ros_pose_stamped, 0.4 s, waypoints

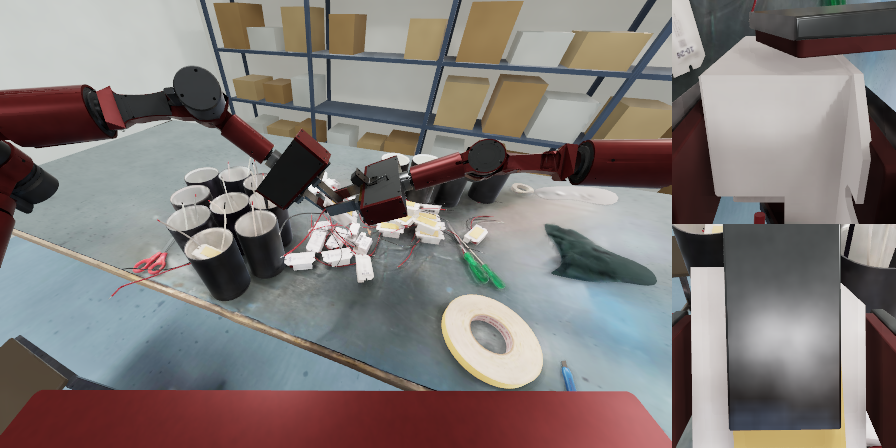R 497 1 249, 13 89 -44, 99 -15 0, 47. L 499 8 242, -10 -76 -64, -10 -64 76, 27. Base. Head 0 42. Camera 92 1 548, 74 0 -67, 0 -100 1
right_pose: {position: {x: 0.4965, y: 0.0009, z: 0.2487}, orientation: {x: -0.642, y: -0.554, z: -0.402, w: 0.346}}
right_gripper: {position: 0.0468}
left_pose: {position: {x: 0.4990, y: 0.0079, z: 0.2422}, orientation: {x: 0.904, y: -0.065, z: -0.027, w: 0.421}}
left_gripper: {position: 0.0274}
base: {forward: 0.0000, left: 0.0000, turn_left: 0.000}
head: {pan: 0.000, tilt: 0.733}

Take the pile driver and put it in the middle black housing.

right_pose: {position: {x: 0.4940, y: -0.0171, z: 0.2585}, orientation: {x: -0.641, y: -0.556, z: -0.400, w: 0.347}}
right_gripper: {position: 0.0625}
left_pose: {position: {x: 0.4983, y: 0.0139, z: 0.2453}, orientation: {x: 0.905, y: -0.066, z: -0.029, w: 0.420}}
left_gripper: {position: 0.0000}
base: {forward: 0.0000, left: 0.0000, turn_left: 0.001}
head: {pan: 0.000, tilt: 0.731}
